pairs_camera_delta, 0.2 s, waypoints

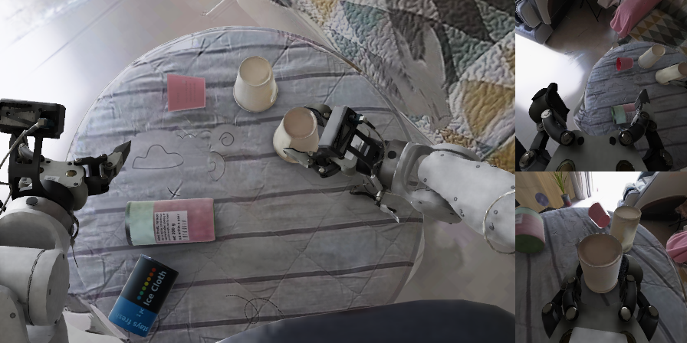R 63 -64 1021, -88 -33 34, 41 -88 22, 68. L -235 -42 838, 5 -64 77, 100 8 0, 121. Camera 1028, 0 -24 -97

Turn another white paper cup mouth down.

R: position x=+0 y=-1 z=+2 rotation rx=+0.2 ry=-0.5 rz=+0.2 grip=-22
